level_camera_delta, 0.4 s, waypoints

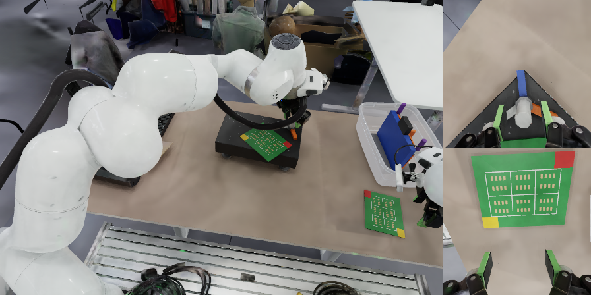R 572 736 385, 5 100 -1, 28 0 96, 75. L 244 661 694, 27 94 20, 59 0 -80, 49. Camera 798, 0 76 65, 100 0 0

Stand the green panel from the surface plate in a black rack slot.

R501500499500500500499 L500450490500500500499
